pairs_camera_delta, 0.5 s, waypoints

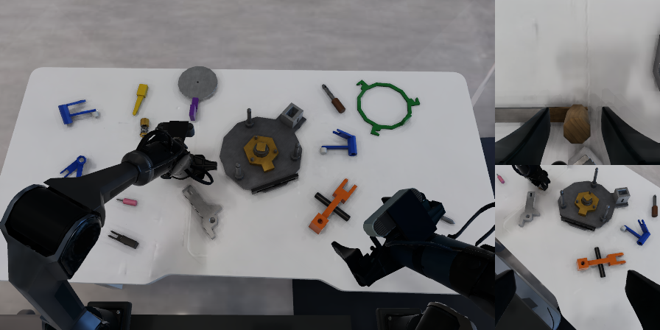R 179 92 575, -39 -14 91, 77 -59 24, 99. L -143 11 898, 1 14 99, 100 2 -1, 46. Camera 852, -1 -40 -92

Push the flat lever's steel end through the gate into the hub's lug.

R: position x=+0 y=+0 z=+0 grip=+1 | L: position x=+1 y=-2 z=-2 rotation rx=+0.1 ry=+0.1 rz=+0.0 grip=-46
